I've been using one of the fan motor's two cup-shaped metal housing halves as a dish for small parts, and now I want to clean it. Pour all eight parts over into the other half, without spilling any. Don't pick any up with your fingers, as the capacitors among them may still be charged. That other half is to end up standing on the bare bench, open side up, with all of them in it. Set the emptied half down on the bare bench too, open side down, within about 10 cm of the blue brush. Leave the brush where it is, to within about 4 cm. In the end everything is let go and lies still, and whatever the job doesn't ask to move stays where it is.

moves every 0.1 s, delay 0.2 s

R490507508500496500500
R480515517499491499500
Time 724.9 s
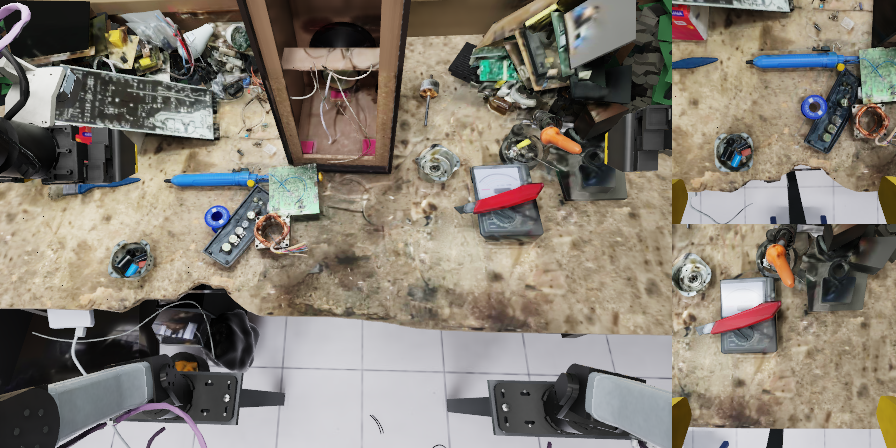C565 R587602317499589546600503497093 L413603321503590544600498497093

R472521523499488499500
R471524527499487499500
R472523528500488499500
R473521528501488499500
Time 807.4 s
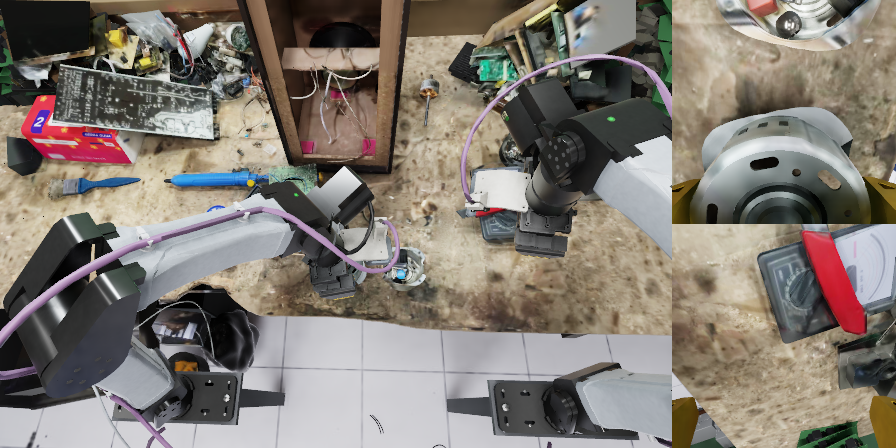C565 R566639314520596517520479596086 L491669305523597503510500401073

L474477505500488500490
L464475506500485500490
L457479505499483502490
L466492499497487503490
L462501495495487505490
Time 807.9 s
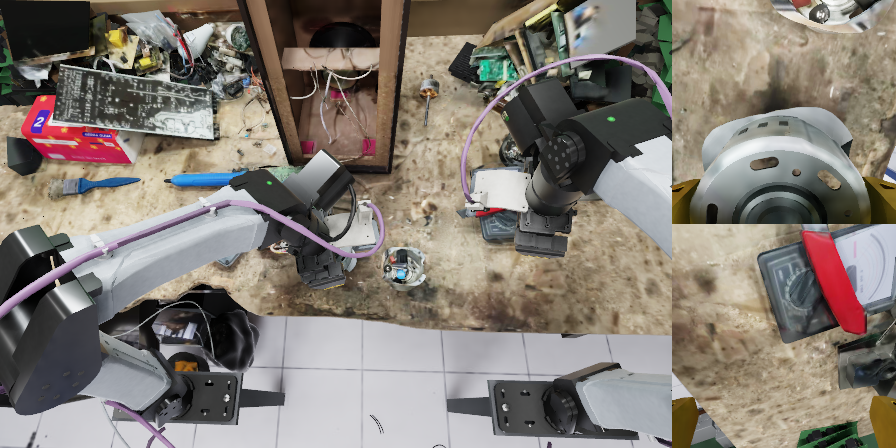C565 R566639314520596517520479596086 L485660309526596508519503402073

L457505495495486505490
L448502498495483504490
L461501497497487503490
L464502497497488503490
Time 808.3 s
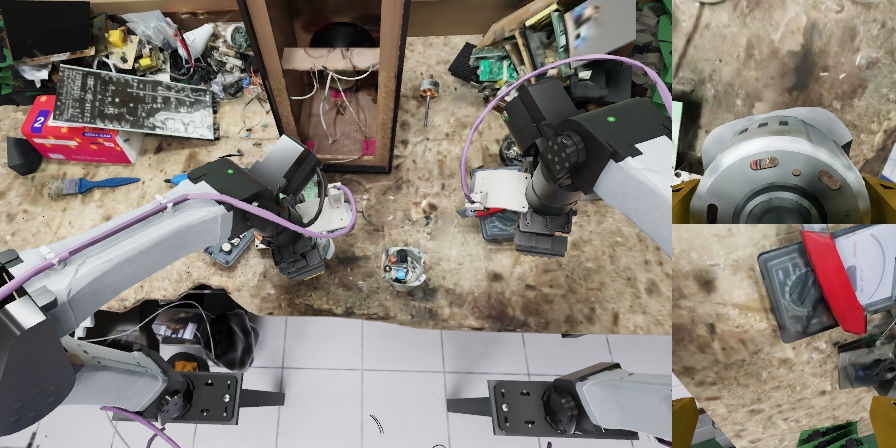C565 R566639314520596517520479596086 L473656312524596511533502406073

L461505496496488503490
L453505498495485503490
L463505497496488503490
L466506495496490503490
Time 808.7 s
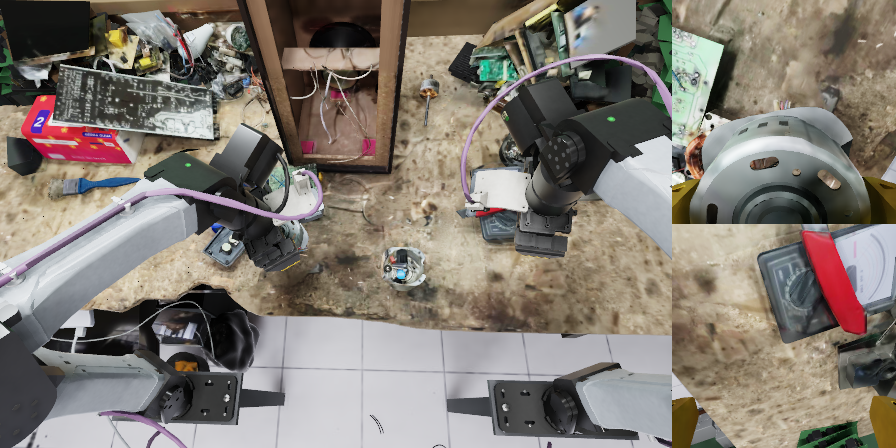C565 R566639314520596517520479596086 L464654314523596514544503410073

L464507495496491503490
L455507497496488503490
L465507496496491502490
L467507495496492502490
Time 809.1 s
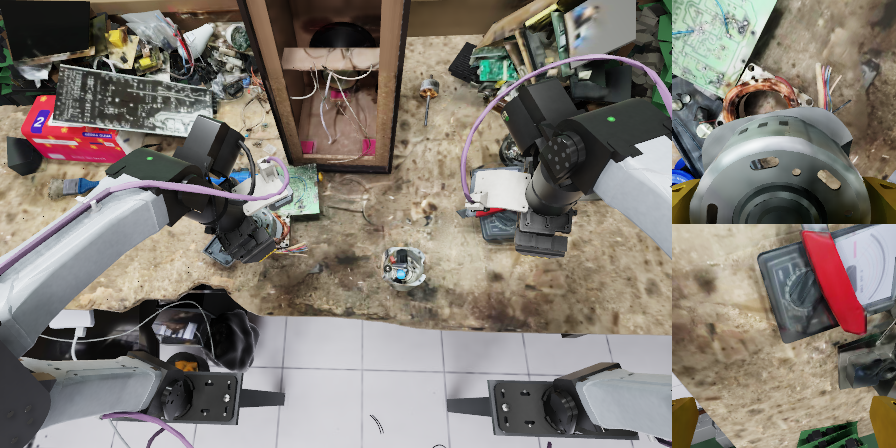C565 R566639314520596517520479596086 L450652318520596518558503419073

L465508495496491501490
L457508497496488501490
L468508495496491501490
L471508494496493501490
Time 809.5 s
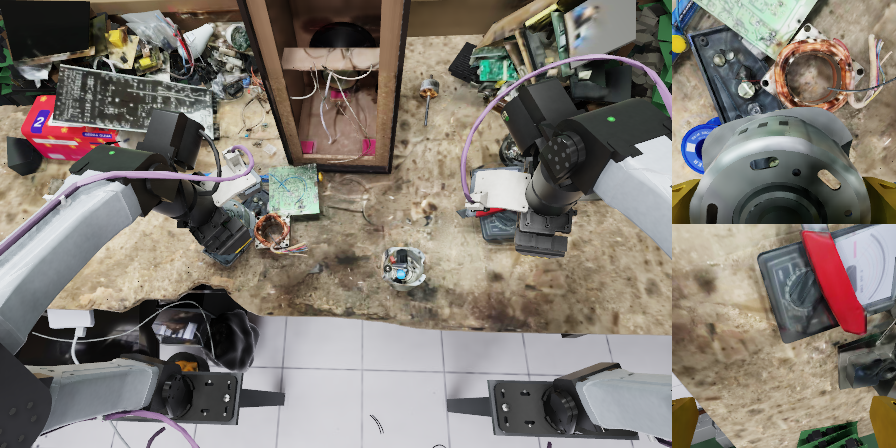C565 R566639314520596517520479596086 L441652321518596519566503425073

L469508496496492501490
L460507498496489500490
L470507498496491500490
L472508500496492500490
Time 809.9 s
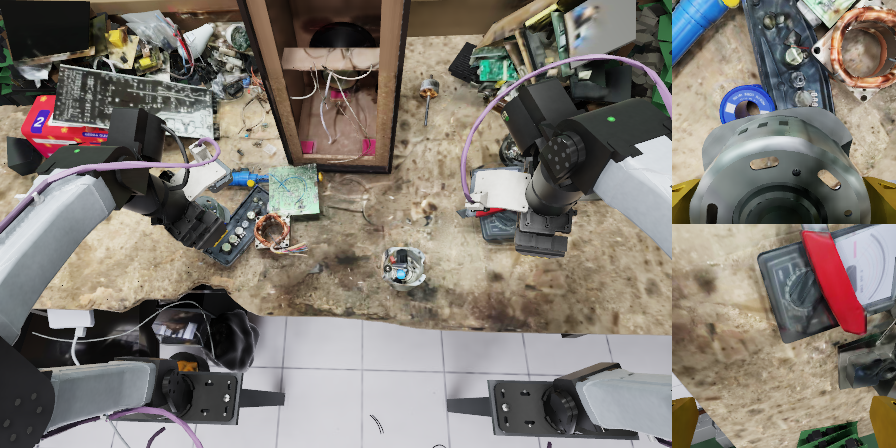C565 R566639314520596517520479596086 L429652322515597521575503434073

L470508503496491500490
L461508506496489500490
L470508504496491500490
L472509504497492500490
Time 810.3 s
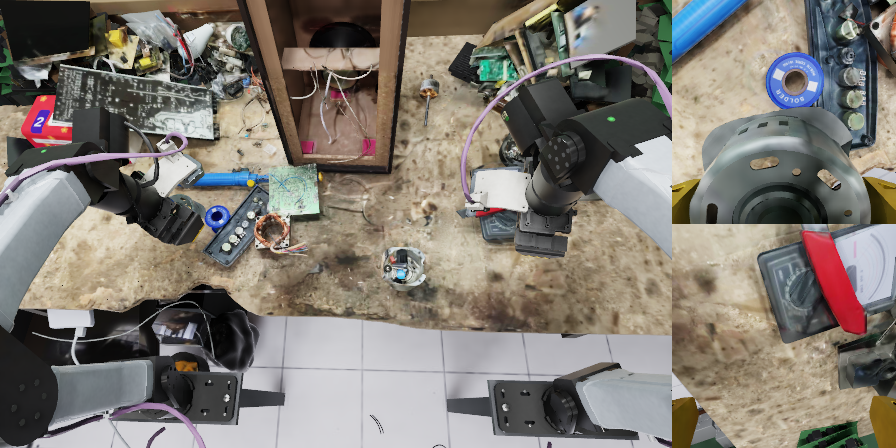C565 R566639314520596517520479596086 L418652324512597523582503443073

L469510505497491499490
L460510507497488499490
L469510505497491499490
L472511505497492499490
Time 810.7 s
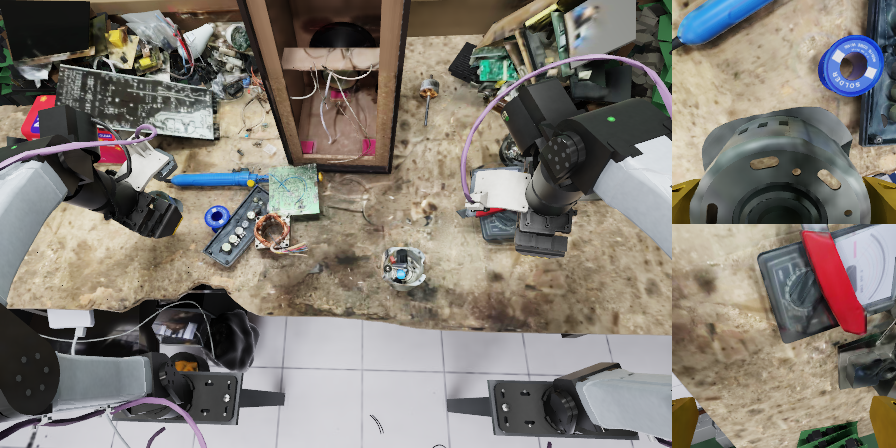C565 R566639314520596517520479596086 L405652326509597523590502455073

L470511507497491499490
L461512510497488499490
L469512507498490499490
L470514506498490499490
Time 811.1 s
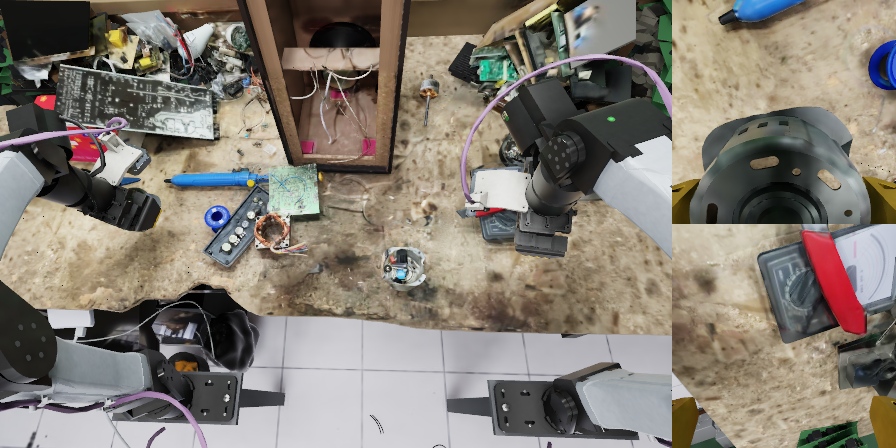C565 R566639314520596517520479596086 L397653328508597524593502463073

L468515508498489500490
L458516511498486500490
L468514509499489500490
L468516509499488500490
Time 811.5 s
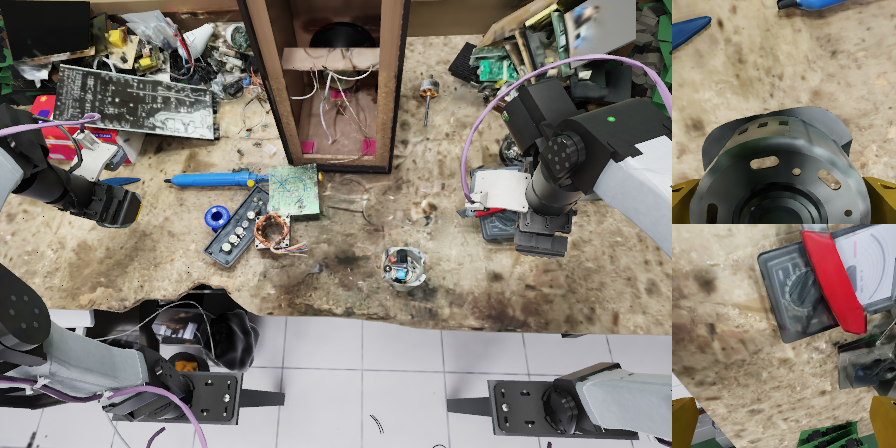C565 R566639314520596517520479596086 L387654331506597523596501473073

L466518509499486500490
L456521512499483500490
L466520508498486500490
L468523508498486500490
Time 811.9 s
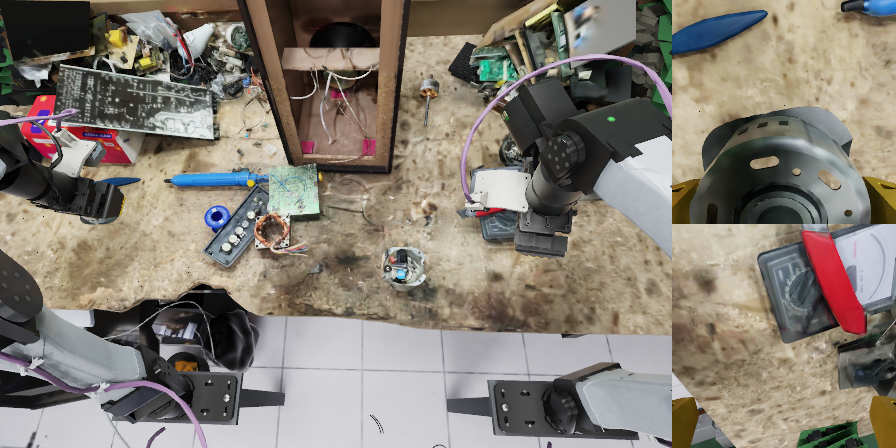C565 R566639314520596517520479596086 L377657333504597524599501483073

L468527509498485500490
L462531510498484501490
L467529506498486501490
L474529505498488501490
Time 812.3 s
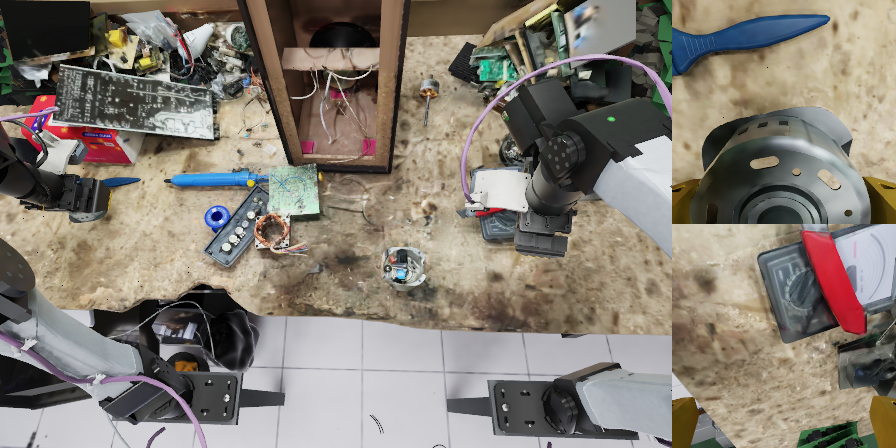C565 R566639314520596517520479596086 L366662337502597524600499497073

L480527506498490502490
L482529506498491502490
L484528504498491502490
L486526502498493502490
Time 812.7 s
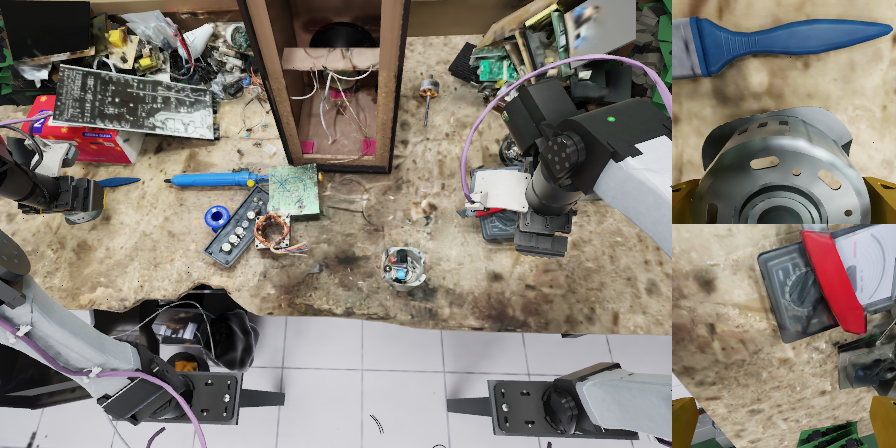C565 R566639314520596517520479596086 L361667339500597524600499504073

L489524500498494502490
L491525499498495501490
L493527497497495501490
L495527495496495500490
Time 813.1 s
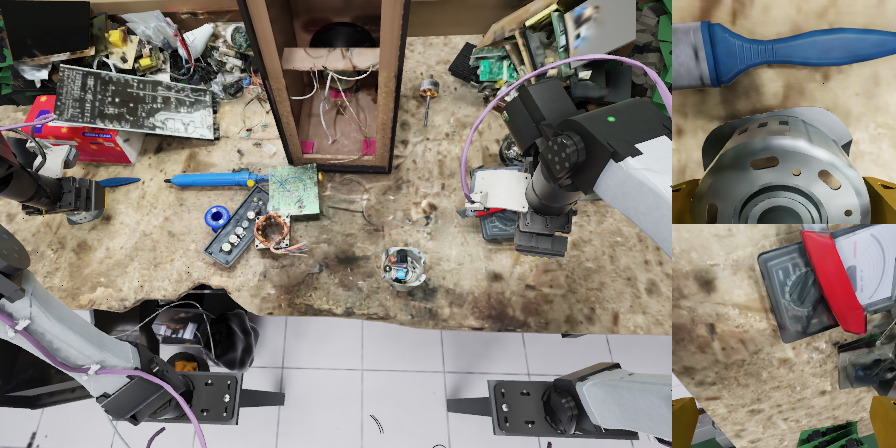C565 R566639314520596517520479596086 L359670340499597526600500506073

L497527494496495500490
L498528493495496499490
L499528492495496499490
L500528491495496499490
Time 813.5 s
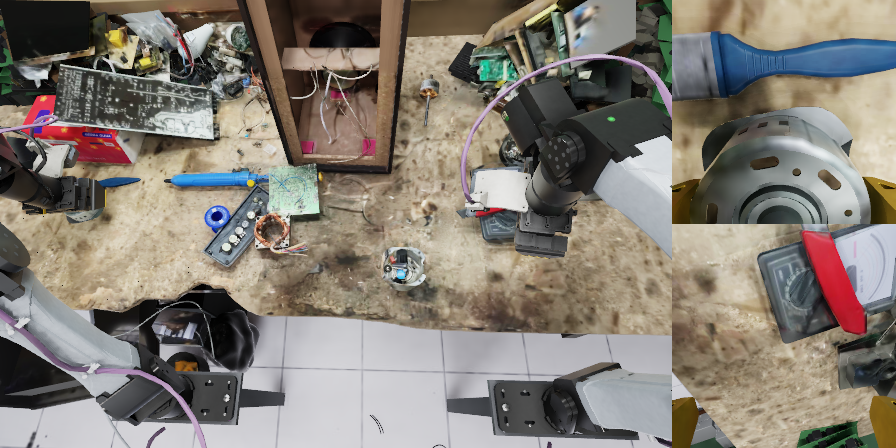C565 R566639314520596517520479596086 L358671342497596527600501507073

L500526491495496499490
L500525491495496499490
L500524491495496499490
L500524491495496499490
